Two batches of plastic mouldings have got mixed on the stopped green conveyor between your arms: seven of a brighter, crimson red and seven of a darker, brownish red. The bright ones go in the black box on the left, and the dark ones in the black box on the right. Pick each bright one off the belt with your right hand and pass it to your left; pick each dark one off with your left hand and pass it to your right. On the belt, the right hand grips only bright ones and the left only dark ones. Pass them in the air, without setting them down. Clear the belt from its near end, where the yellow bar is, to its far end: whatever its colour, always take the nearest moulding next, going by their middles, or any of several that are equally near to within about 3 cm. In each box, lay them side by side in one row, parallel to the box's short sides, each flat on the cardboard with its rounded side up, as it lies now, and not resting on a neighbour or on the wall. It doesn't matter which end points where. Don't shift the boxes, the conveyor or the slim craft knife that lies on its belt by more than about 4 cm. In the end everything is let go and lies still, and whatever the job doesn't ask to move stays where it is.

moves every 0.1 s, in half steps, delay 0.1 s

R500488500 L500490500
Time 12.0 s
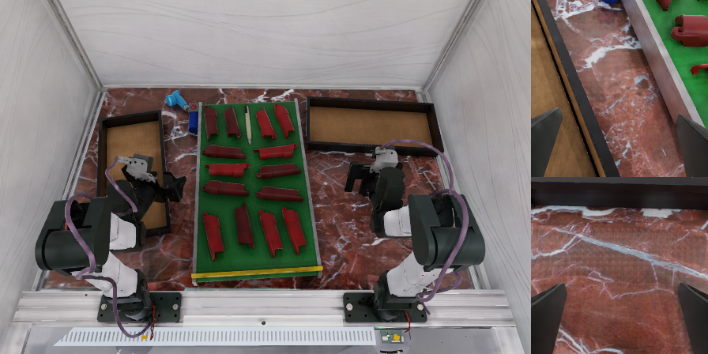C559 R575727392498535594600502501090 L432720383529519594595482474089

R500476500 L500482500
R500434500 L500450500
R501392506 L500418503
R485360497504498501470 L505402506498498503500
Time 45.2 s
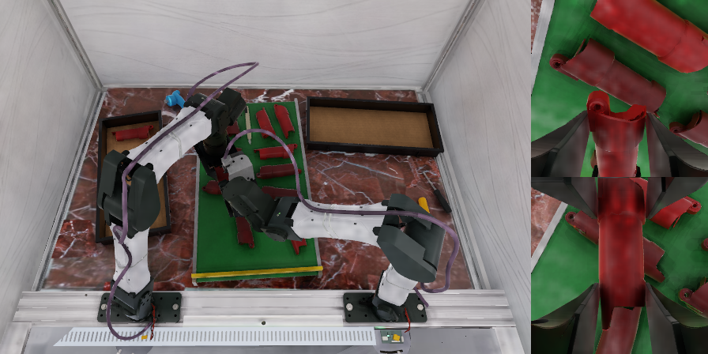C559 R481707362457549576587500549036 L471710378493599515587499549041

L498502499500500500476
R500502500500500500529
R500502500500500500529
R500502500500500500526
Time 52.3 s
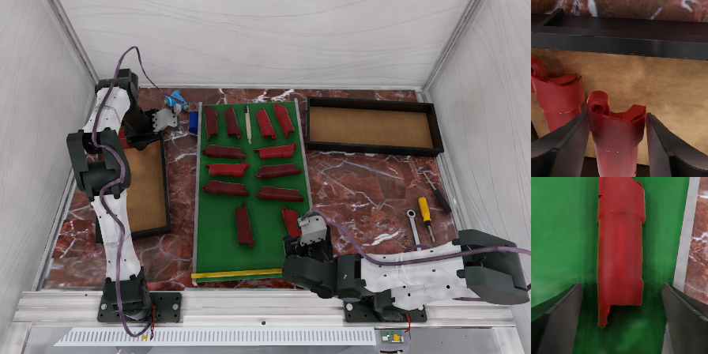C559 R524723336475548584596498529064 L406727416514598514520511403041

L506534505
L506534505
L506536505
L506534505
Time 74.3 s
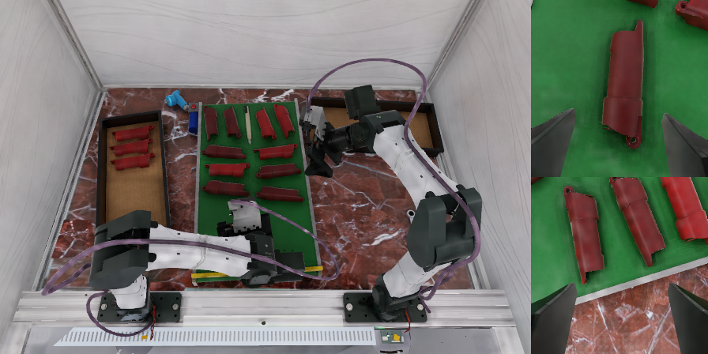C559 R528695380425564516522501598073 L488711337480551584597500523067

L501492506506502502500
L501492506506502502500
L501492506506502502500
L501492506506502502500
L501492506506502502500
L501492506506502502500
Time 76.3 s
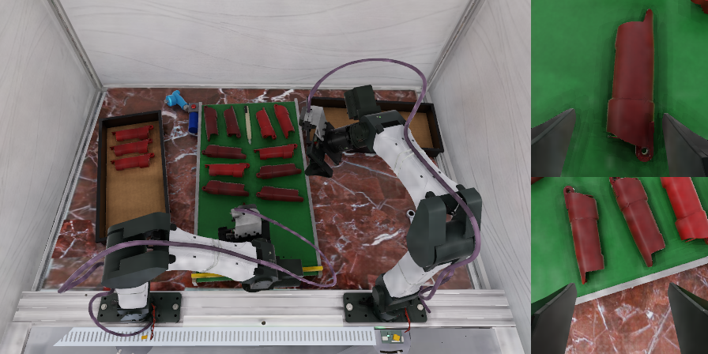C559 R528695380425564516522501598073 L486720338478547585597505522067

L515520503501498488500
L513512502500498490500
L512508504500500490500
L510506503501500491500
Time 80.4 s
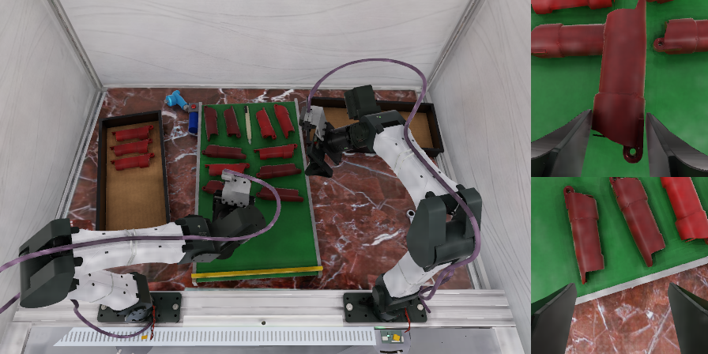C559 R528695380425564516522501598073 L483707352515552584598504480040

L579464557507610487490
L581462551508612486490
L581464549509616484490
L582466547509618484490
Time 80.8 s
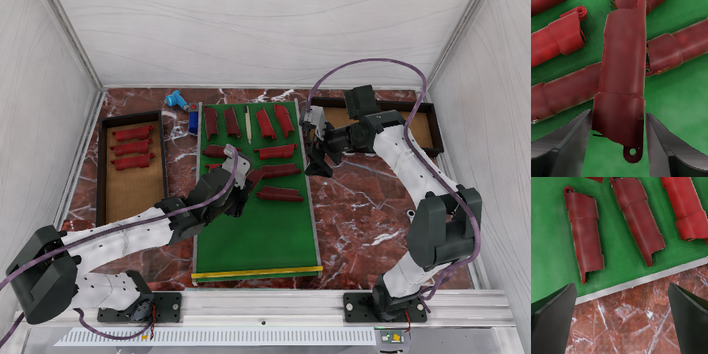C559 R528695380425564516522501598073 L484708363544556570584502446040

L587454550511620481490
L587440553515622476490
L581444549516624475490
L569456538512622477490
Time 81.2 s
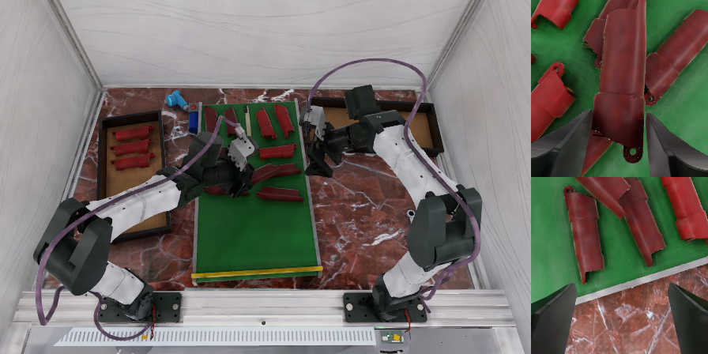C559 R528695380425564516522501598073 L490708376570557543554498416040

L558470525508616479490
L552476513504610481490
L544478497501594481490
L536482484498578482490
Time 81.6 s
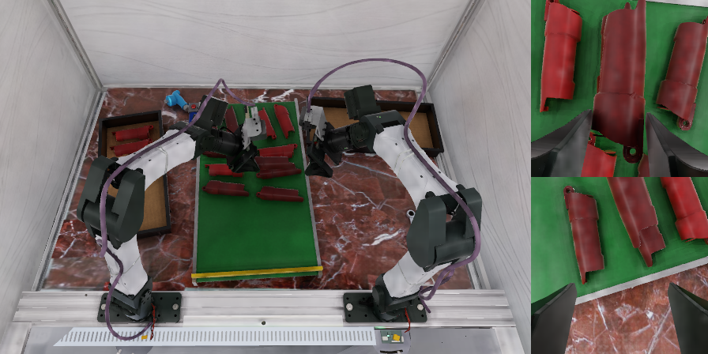C559 R528695380425564516522501598073 L497707388583555508510500401040

L527484470494558481490
L523482468492544480490
R495502496 L521478471494530478490
R490506493 L519474477495520479490
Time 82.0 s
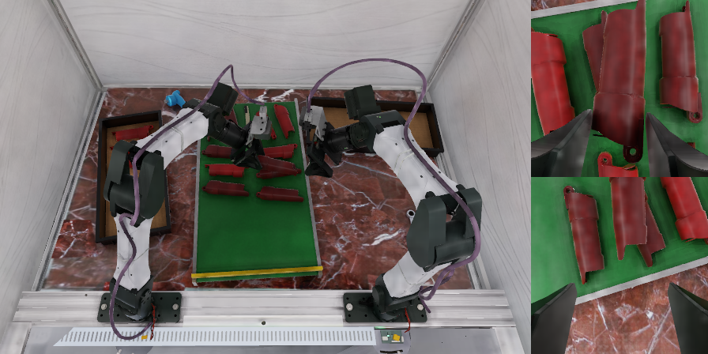C559 R528695380425564516522501598073 L499709389582556487485499401040

R481516496 L518470481496514478490
R472528497 L521468488496512478490
R472524502 L521466491496510478490
R474520506 L521466491496510478490
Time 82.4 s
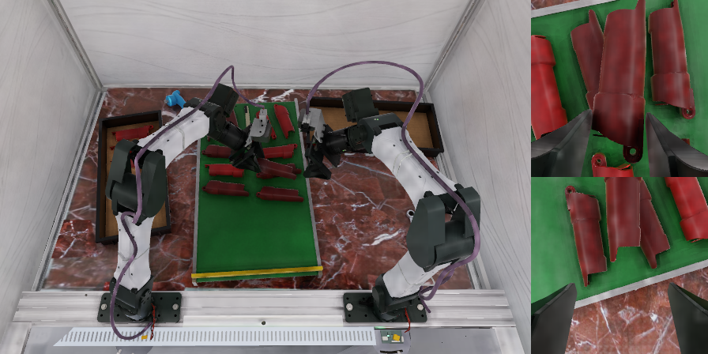C559 R527697379425564515522503597073 L499710387581556484482498402040

R484512508 L522466494496510478490
R491510509 L522466494496508478490
R494510505 L524466495496508478490
R495510504 L522468494496508478490
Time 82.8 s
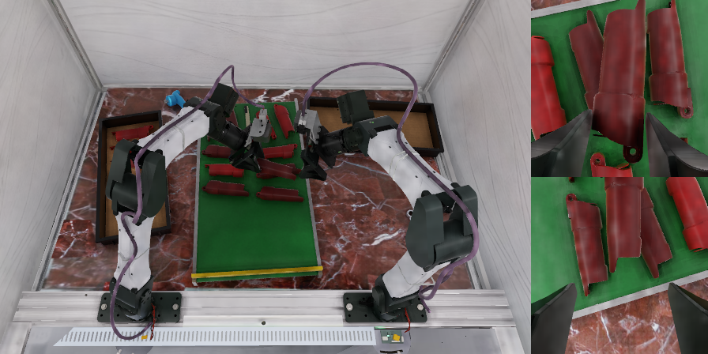C559 R525698380424563515522502598073 L499709387581556483481498402040

R496510502 L522470494496508478490
R496510502 L522470494496508478490
R496510502 L522468494496508478490
R496510502 L522470494496508478490
R496510502 L522470494496508478490
R496510502 L522468494496508478490
R496510502 L522468494496508478490
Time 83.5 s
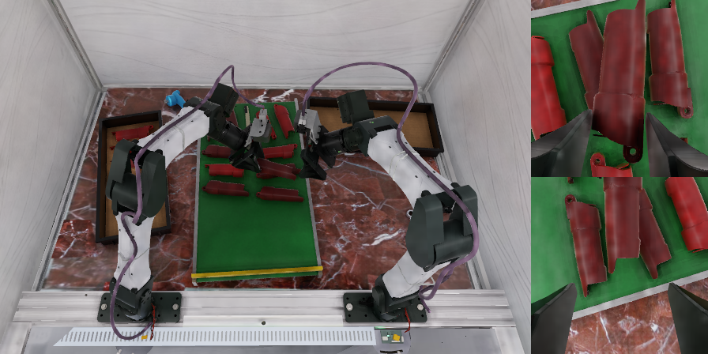C559 R524698380424563516522502598073 L499709387581556483481498402040

R497510500 L522468494496508478490
R499508502 L522468494496508478490
R499506502 L522468494496508478490
R499504502 L521470495498508479490
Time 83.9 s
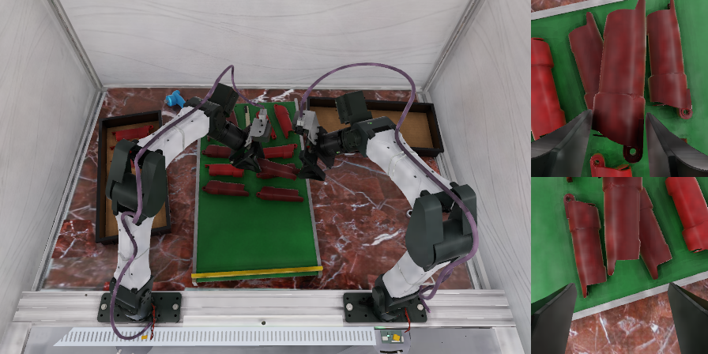C559 R524699380425564516522502597073 L499709387582555483481498402040

L518476496498506482490
L512484497498506486490
L510488497498504489490
L510488497497504490490
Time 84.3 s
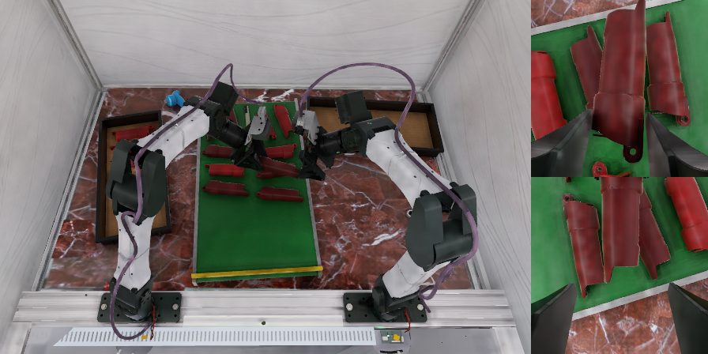C559 R524699380425564516522501597073 L501707387583552481479499402040

L508490496497502490490
L508490496497502490490
L508490496497502490490
L508490496497502490490
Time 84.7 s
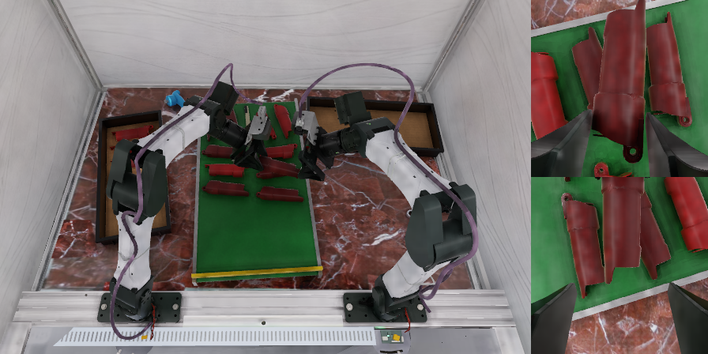C559 R524699380425564517523501597073 L501707387584552481479499402040

L508490496497502490490
L508490496497502490490
R497504500506494502500 L504494498499502494490
R494510501514486505500 L499500502500500500490
R484520501514486505500 L498502503
R474522506513486507500 L498502503
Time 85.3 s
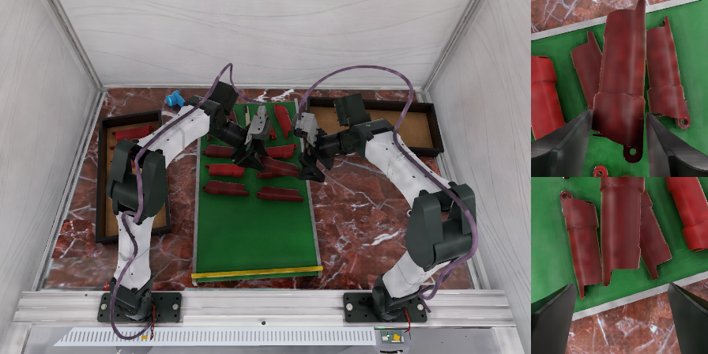C559 R524701380425565516521500598073 L501706386584550481478499402040

R464520509511490508500 L498502503
R459522512510492507500 L498502503
R463520510508494506500 L498502503
R469512512506496505500 L496502502
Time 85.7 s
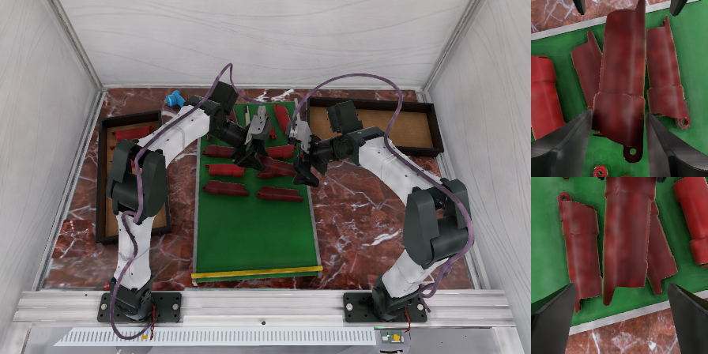C559 R520707380424563515517497599073 L501706386584550481478499402040

R479504512505498504500 L498502503
R487502511 L498502503
R494500508 L498502503
R497498508 L498502503
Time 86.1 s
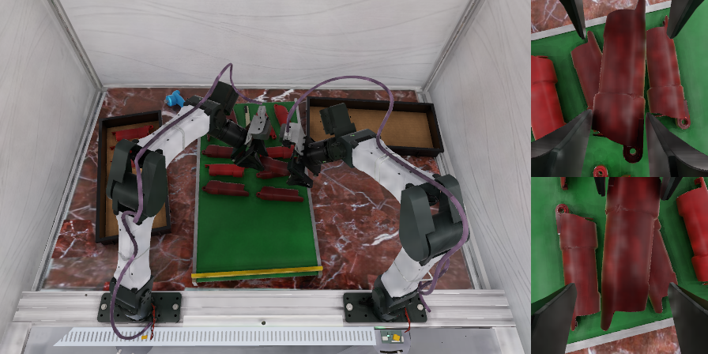C559 R517709381423562515515496599073 L501706386584550481478499402040

R499496504 L498502503
R499498504 L498502503
R500496503 L496502502
R500498503 L496502502
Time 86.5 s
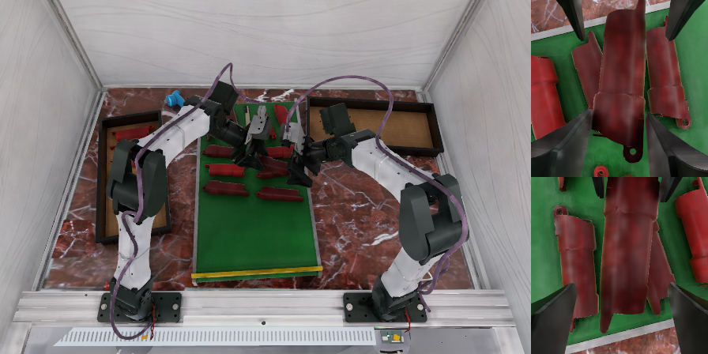C559 R516709381423562515515496599073 L501706387584550481478499402040

R500496503
R499496502
R500496503
R500496503
R500496503
R500496503
R500496503
R500498503
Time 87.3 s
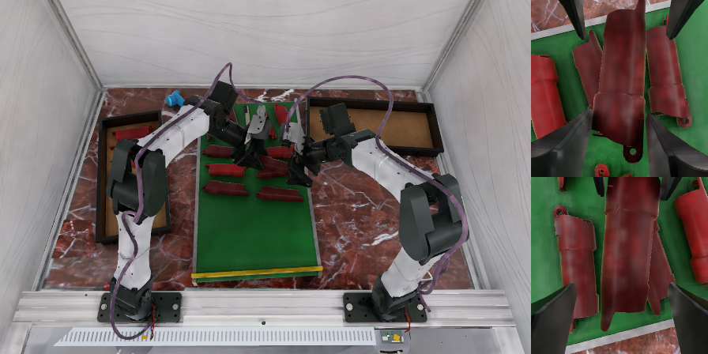C559 R516709381423562515515496599073 L501706387584551481478499402040

R499496502
hold
R500498503
R500498503
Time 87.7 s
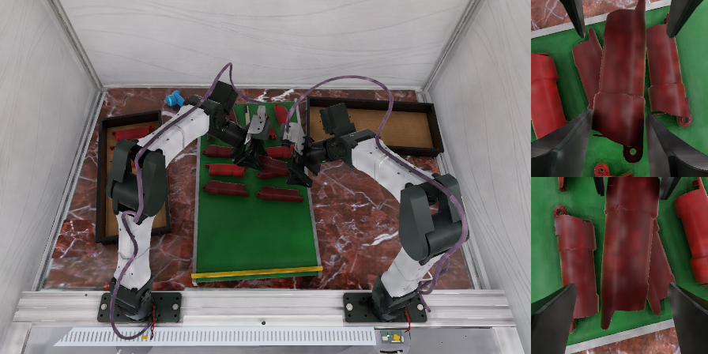C559 R516709381423562515516496599073 L501706387584551481479499402040

hold
R500496503
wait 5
R499498502502500501460
R499498502502500501460
R499498502502500501460
R500498500499500502479
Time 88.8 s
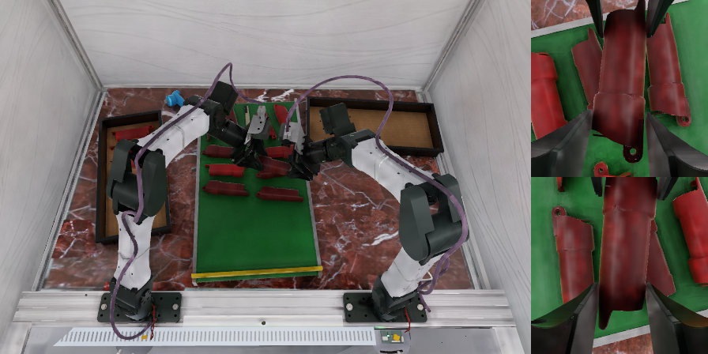C559 R516708381423562515516495599037 L501706387584551481479499402040

R500498500499500502480
R500498500499500502480
L502500501502500501525
L500500500502500501525
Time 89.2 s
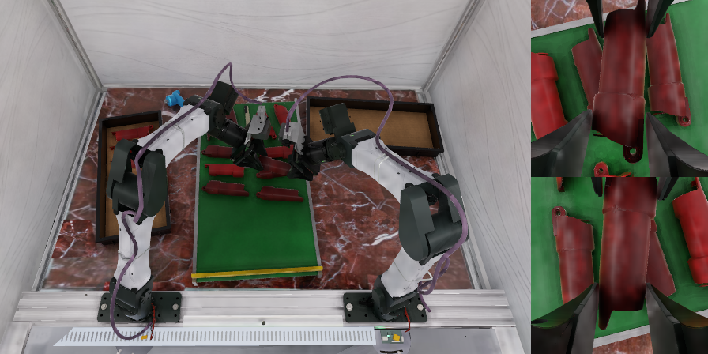C559 R516708381423562515516495599037 L501706387584551481479499402041

L500500500502500501522
hold
hold
hold
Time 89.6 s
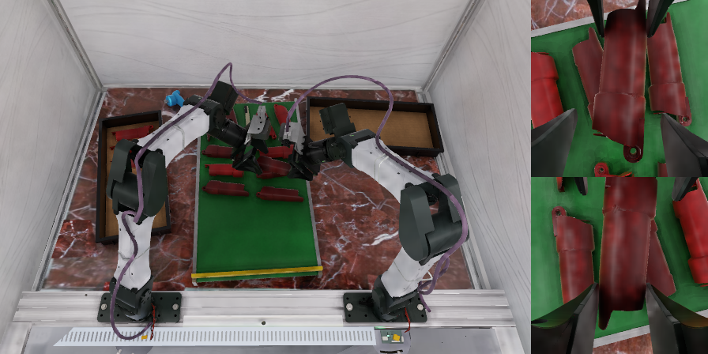C559 R516708381423562515516495599037 L501707387584552481479499402064

hold
L486496502
L471494506
R512494497 L431480510498498499500
R526492494 L396468511498496499500
R565484505500510500490 L437466474496488495500
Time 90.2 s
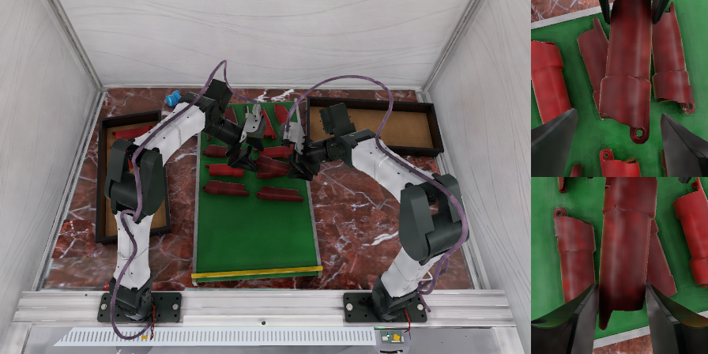C559 R516708381422561515516496599037 L495706389584552483480501402064

R603476518501522498490 L496466430493484493500
R634470533502536497490 L565474394493484490500
R647468539502544497490 L610466399502484487500
R647476542500548497490 L606490436509482487500
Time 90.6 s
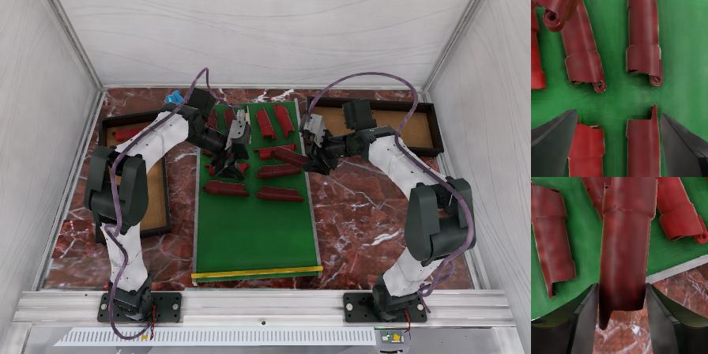C559 R531706387425561526530496595037 L490706379584552486487494401064

R645486545498552496490 L583522467505478489500
R644488550496554495490 L550536499504480491500
R644486557498558496490 L525532516505484494500
R647484567499560494490 L518508520507490493500
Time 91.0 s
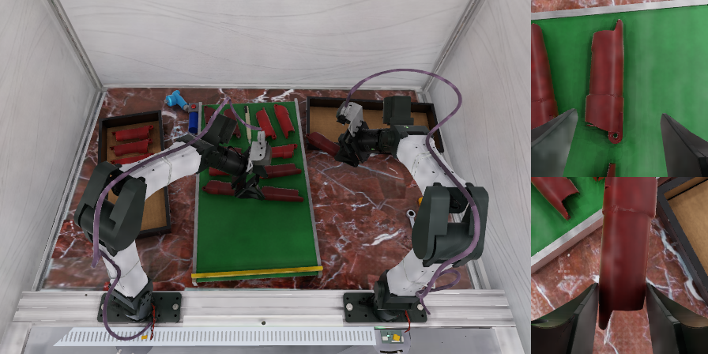C559 R553704395434561543553498585037 L502710370586550491493495400064

R650486576499562494490 L513502512506494495500
R653492581500564493490 L510506503
R655496582500566493490 L507510497
R658496582500566493490 L505510494
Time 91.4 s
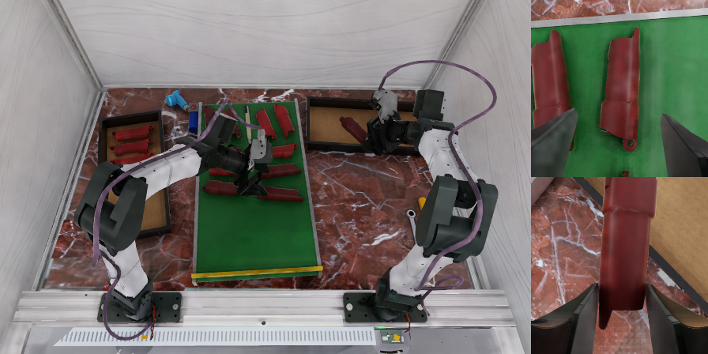C559 R575703405449563559575500566037 L503709373587548496496499400064

R659494583500568493490 L506510492
R662494583501568491490 L506510492
R663498581501570491490 L504510491
R663506578501570491490 L504510491
